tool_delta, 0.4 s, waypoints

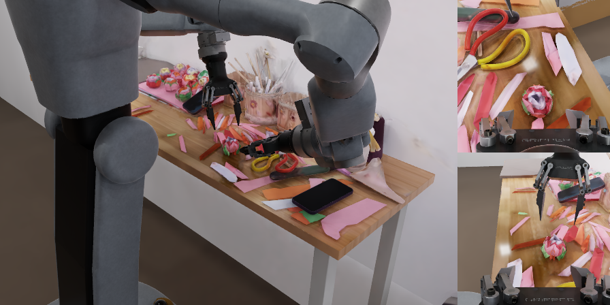R 58 576 1049, -54 45 71, 80 0 61, 70. L -7 591 1194, 17 88 -44, -92 -1 -38, 67. Camera 662, 0 49 87, 100 0 0

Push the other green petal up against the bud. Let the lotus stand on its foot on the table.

R500500500500500500501 L503497487501499501502
